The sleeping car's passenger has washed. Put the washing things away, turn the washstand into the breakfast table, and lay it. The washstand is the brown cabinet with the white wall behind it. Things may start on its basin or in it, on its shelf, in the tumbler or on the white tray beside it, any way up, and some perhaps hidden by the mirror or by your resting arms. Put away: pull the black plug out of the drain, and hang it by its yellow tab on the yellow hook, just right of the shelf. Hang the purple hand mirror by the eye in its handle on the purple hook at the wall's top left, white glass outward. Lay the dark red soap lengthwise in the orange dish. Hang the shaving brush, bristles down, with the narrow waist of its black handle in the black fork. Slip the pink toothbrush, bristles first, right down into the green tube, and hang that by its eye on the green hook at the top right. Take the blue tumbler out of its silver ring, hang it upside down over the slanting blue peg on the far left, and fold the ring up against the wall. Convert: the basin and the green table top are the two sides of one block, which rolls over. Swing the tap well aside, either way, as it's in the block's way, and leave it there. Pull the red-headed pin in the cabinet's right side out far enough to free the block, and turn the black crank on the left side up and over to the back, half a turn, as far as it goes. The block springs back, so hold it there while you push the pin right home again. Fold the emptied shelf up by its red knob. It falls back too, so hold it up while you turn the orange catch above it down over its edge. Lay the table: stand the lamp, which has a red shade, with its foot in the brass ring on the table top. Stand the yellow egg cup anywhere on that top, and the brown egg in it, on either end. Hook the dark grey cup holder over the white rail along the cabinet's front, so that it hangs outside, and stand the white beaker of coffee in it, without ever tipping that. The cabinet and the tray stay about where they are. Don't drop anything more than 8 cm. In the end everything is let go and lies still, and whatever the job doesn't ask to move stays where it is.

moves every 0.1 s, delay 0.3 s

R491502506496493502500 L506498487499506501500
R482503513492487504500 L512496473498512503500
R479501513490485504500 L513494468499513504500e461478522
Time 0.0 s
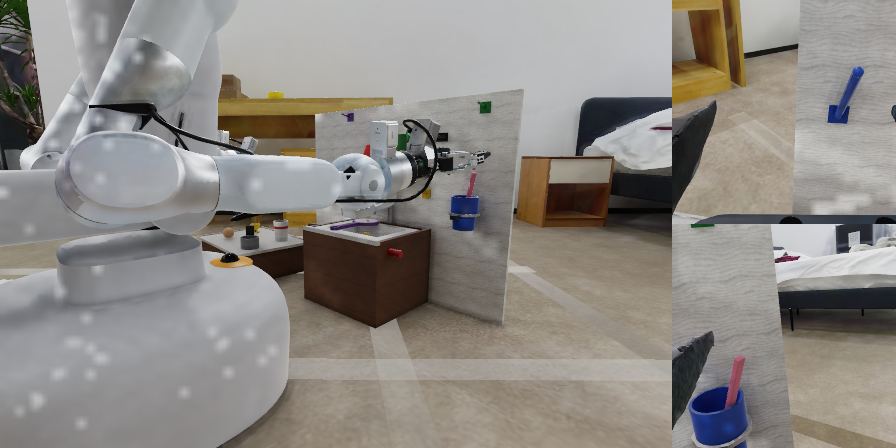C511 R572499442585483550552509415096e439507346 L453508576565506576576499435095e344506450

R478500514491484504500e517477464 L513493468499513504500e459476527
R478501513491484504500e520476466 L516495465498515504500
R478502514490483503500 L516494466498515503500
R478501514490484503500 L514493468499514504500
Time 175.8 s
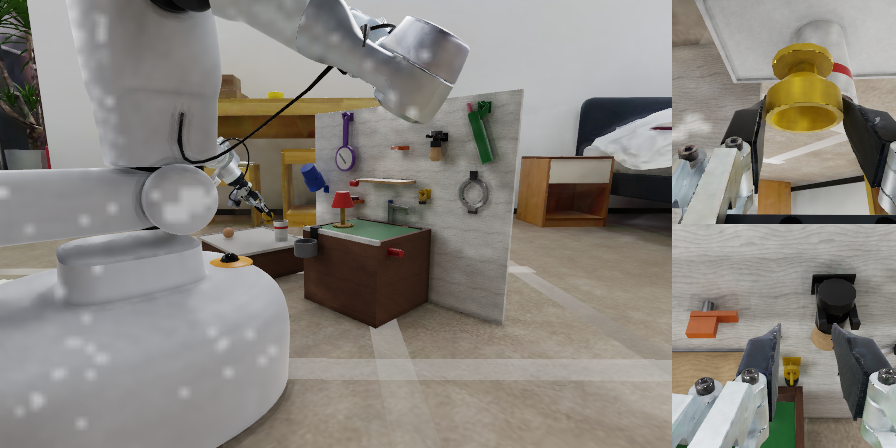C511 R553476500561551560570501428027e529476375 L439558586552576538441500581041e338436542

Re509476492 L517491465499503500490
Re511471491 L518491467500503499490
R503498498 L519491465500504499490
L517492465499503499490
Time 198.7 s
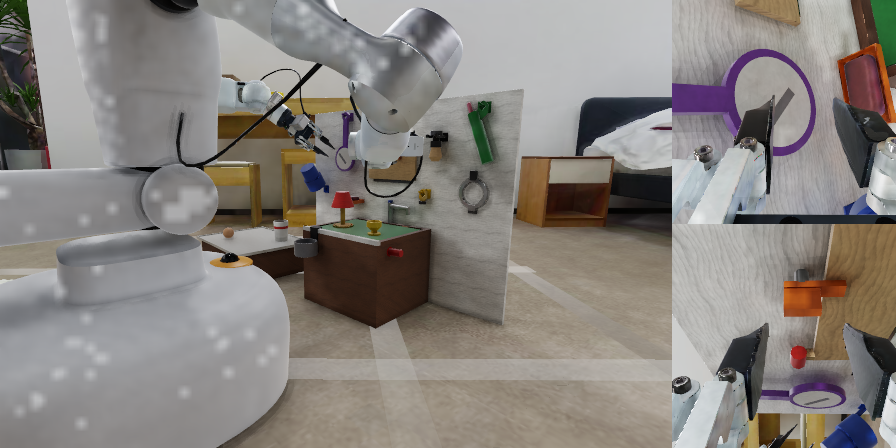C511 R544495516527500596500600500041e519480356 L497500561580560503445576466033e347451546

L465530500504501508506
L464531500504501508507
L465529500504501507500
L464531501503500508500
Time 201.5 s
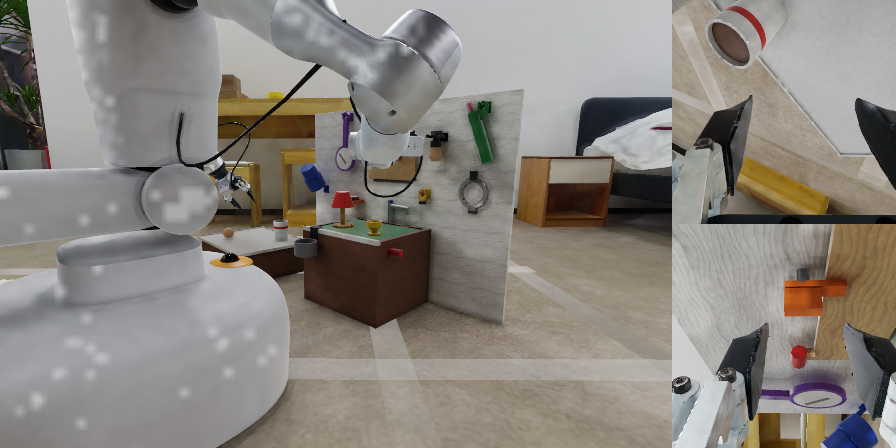C511 R544495517527500596500600500041e519480356 L418551594544576547412547507059e332422536

L461529508505498508500
L463528506504498507506
L467525503503499507506
L471521503502499506505
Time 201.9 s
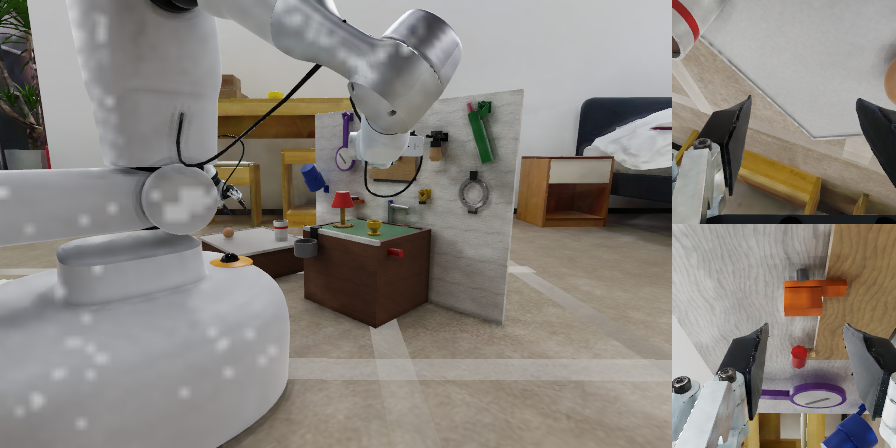C511 R544495517527500596500600500041e519480356 L407558599538575554408539511060e333425537

L479517498500499505500
L481515498500499504500
L481515498500499504500
L479516498500499505500
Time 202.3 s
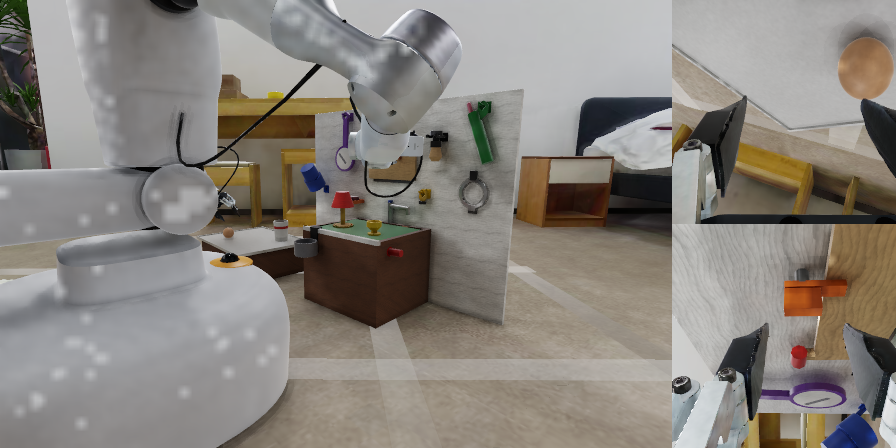C511 R544495517527500596500600500041e519480356 L398564603534573559406533513065e333429538

L482514497500499504500
L482514497500499504500
L483514496500499504500
L483514496500499504500
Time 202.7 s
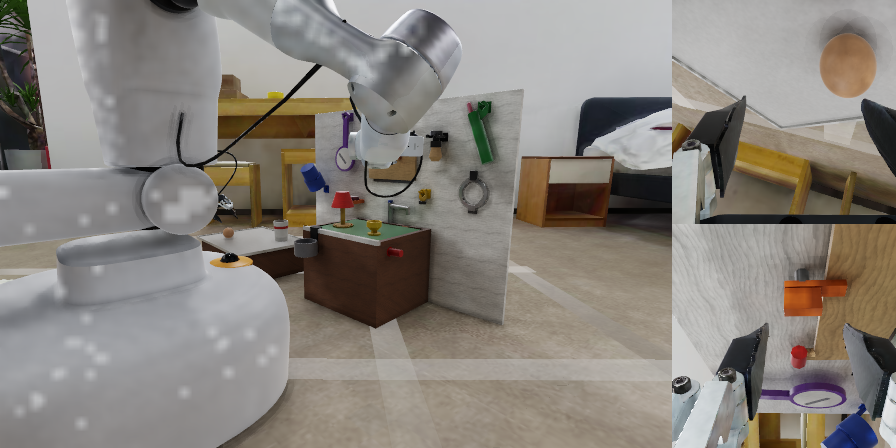C511 R544495517527500596500600500041e519480356 L396566605533573561406531514065e333431538

L483513496500499504500
L484512495499499503500
L487510494498499503500
L488510493498498503500
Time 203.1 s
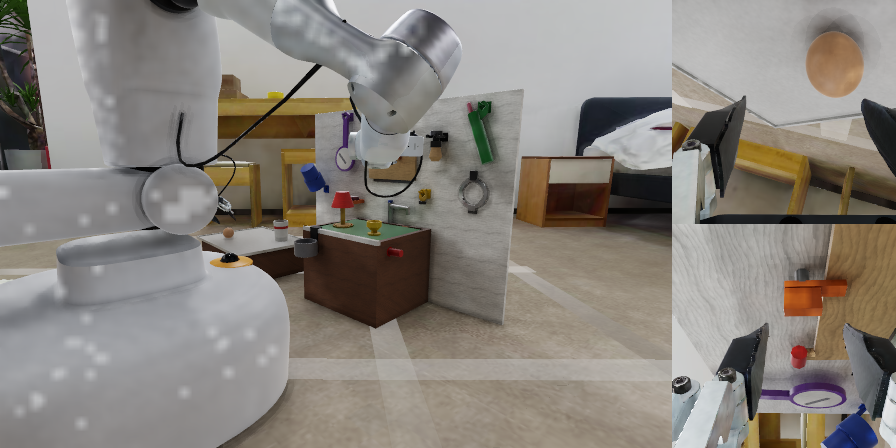C511 R544495517527500596500600500041e519480356 L394567606532572562405529515065e333432538

L489509494499498503500
L491509494
L492509492
L493506494
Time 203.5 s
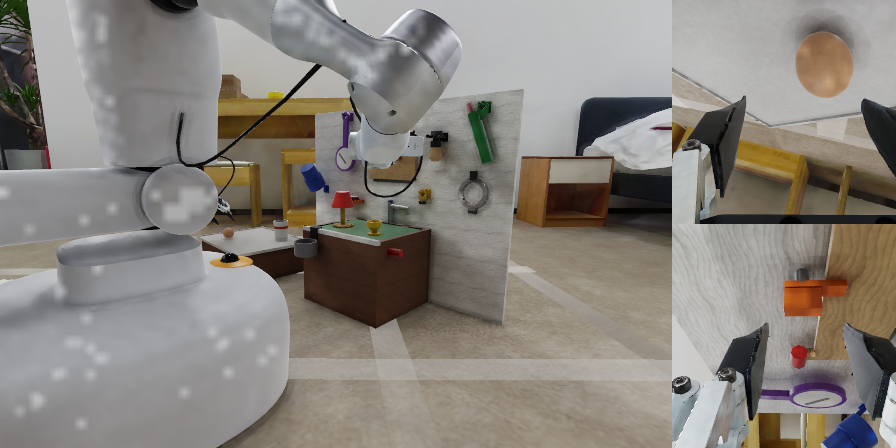C511 R544495517527500596500600500041e519480356 L392568606531572562405528514065e333432538

L495504497
L497502499
L498501499
hold
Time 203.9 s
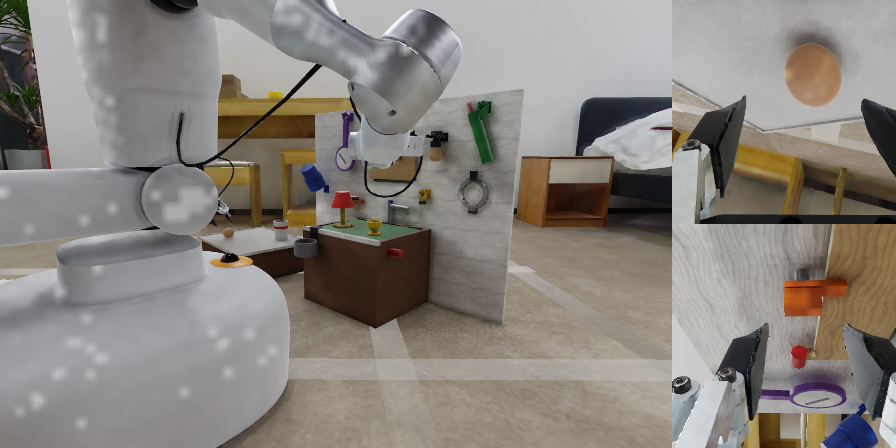C511 R544495517527500596500600500041e519480356 L391570605529573562405527513065e333433538

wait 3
L500500500499495500500
L501500500499489500500
L506498500500487499500
L508498499500486498500
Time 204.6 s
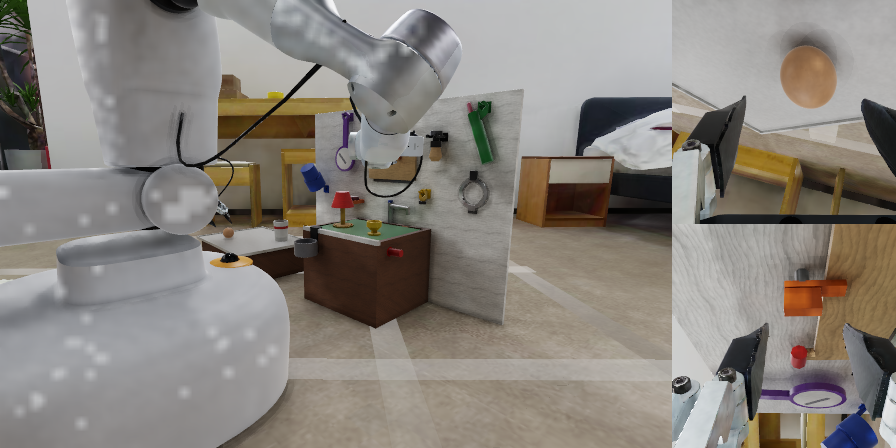C511 R544495517527500596500600500041e519480356 L388570604526574562404525510065e333434538

L507499499500486499500
L507499500500487499500
L507498500500493498500
L505498501
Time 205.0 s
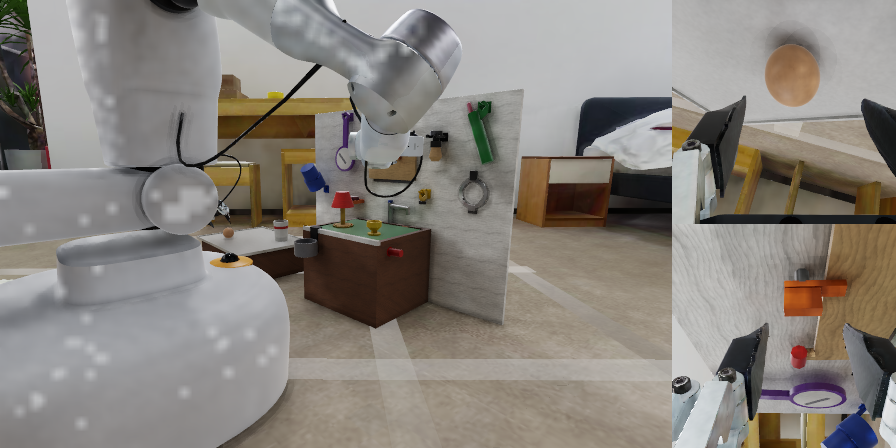C511 R544495517527500596500600500041e519480356 L389570604512574566404525489066e334437539

L502498502
L502498502
L501498502
L501498502
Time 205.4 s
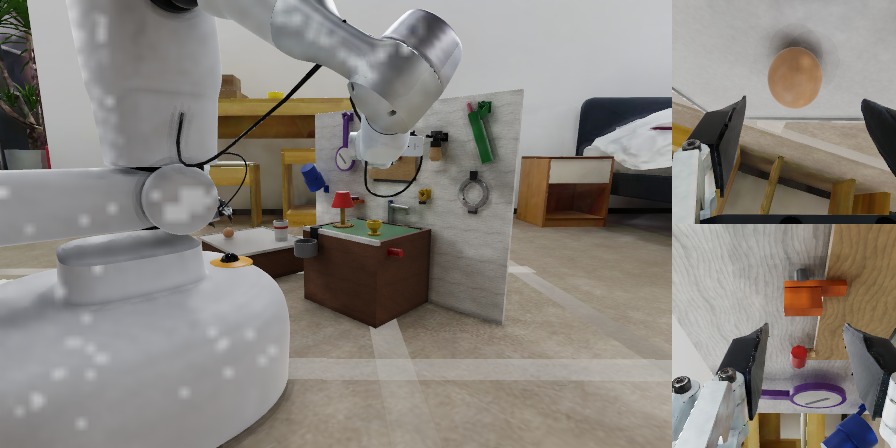C511 R544495517527500596500600500041e519480356 L390570604509574567405526484066e334440539

L501499501
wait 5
L502509509500499500500
L503516515500498500500
L501514515
L499511513501498501500
L499511512
L500510509
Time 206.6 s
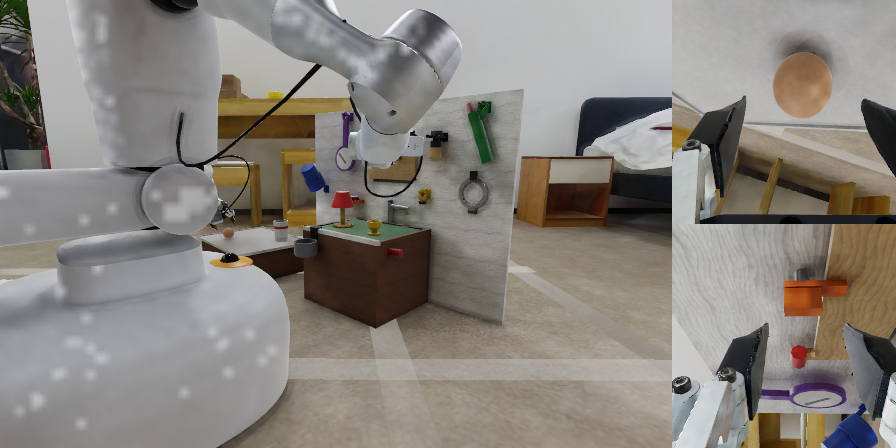C511 R544495517527500596500600500041e519480356 L392574607509574567405527482066e335444539

L498506508
L499505507
L500506506
L500506505
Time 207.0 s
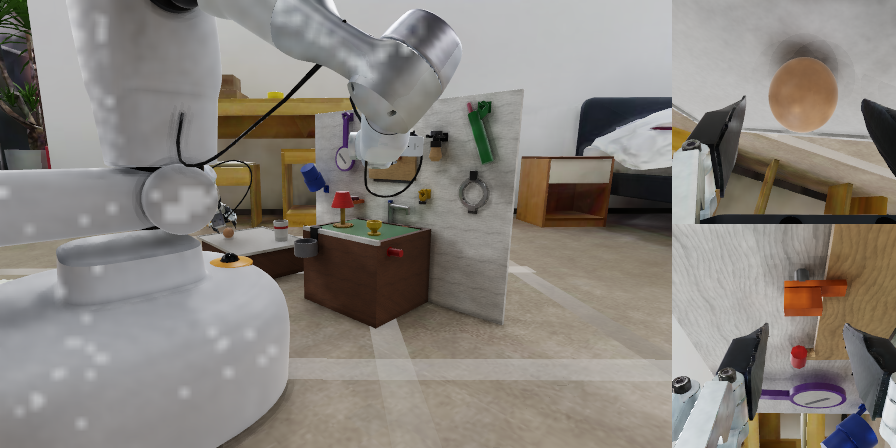C511 R544495517527500596500600500041e519480356 L392578611507573567406527481066e337449539

L500506505
L500506506
L500503504
L499501502500500500471
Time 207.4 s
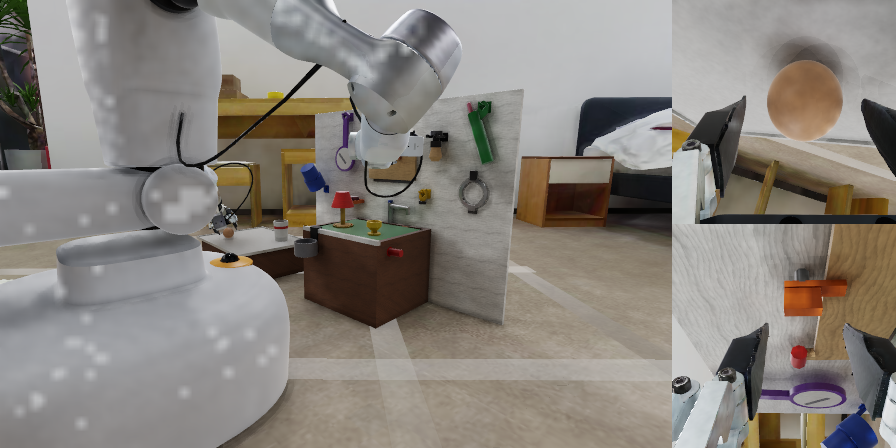C511 R544495517527500596500600500041e519480356 L392580613507573568406527481066e337451539

L499500501500500500471
L498501501500500500479
L498501501500500500493
L498501500500500501494
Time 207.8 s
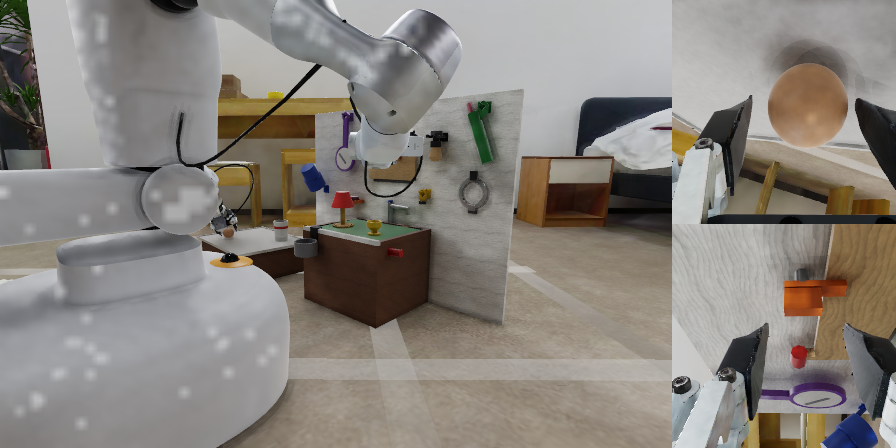C511 R544495517527500596500600500041e519480356 L392581614507573568406527481043e338453539

L499501499500500501494
L500501499500500500504
hold
hold
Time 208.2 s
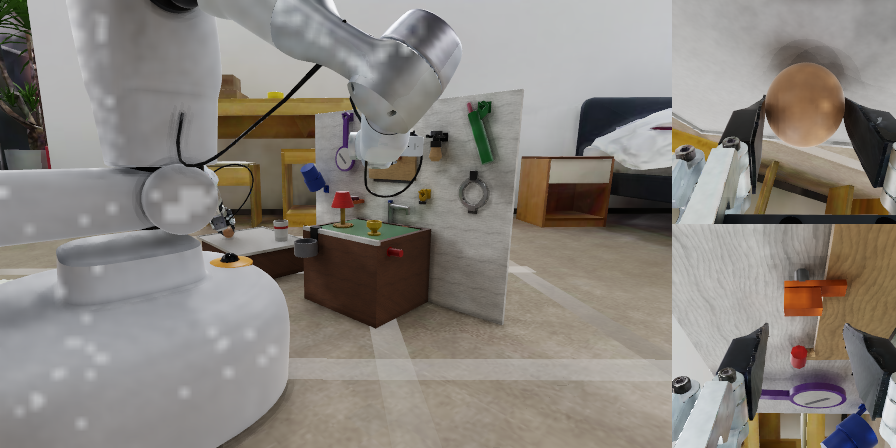C511 R544495517527500596500600500041e519480356 L392581615507573568405526481043e338453539

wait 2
R495502488 L501488499
R489504475 L502476498499500500500
R487506468 L512475490496500499500
R487505468 L524482481493500498500
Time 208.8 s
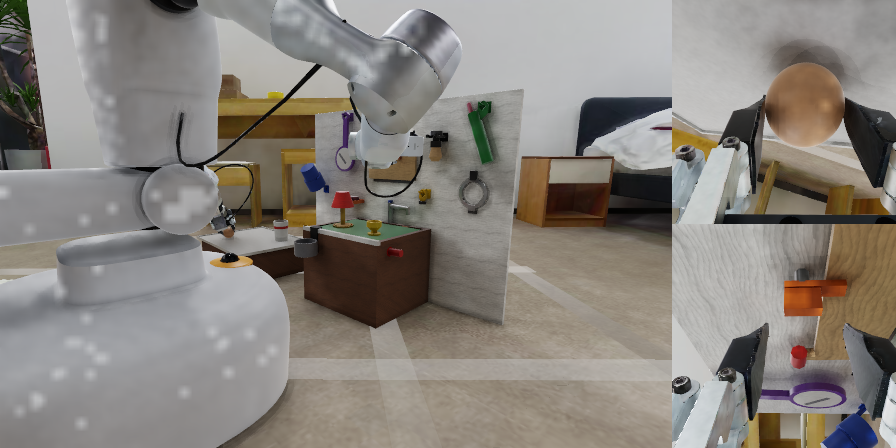C511 R543495516527500596500600500041e519480355 L392581614507573568406527481043e338452539

R487505468 L530487475491501497500
R488506468 L529487477492501497500
R487507468 L527487479492500497500
R487507468e488484474 L528488477492500497500
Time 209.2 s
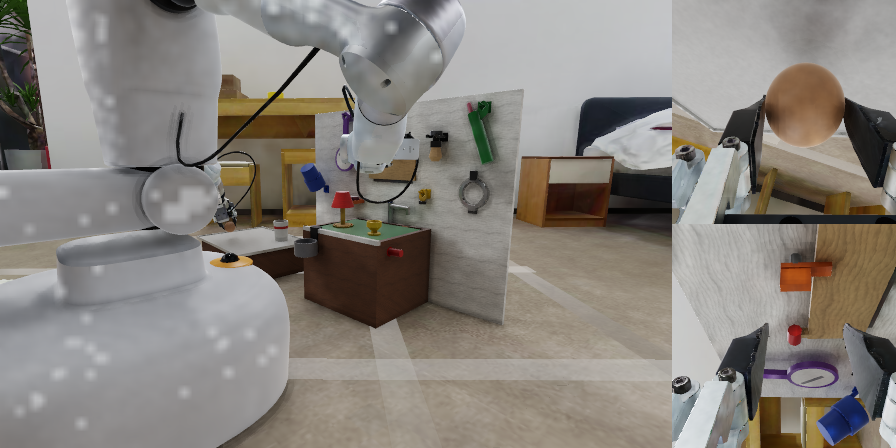C511 R538497505527500596500600500041e516475346 L396574608507578562406525478043e336446540

R486507468e488482475 L528487478492500497500
R487505468 L528487477492500497500
R487506468 L527486479492500497500
R487507468 L527487478492501497500
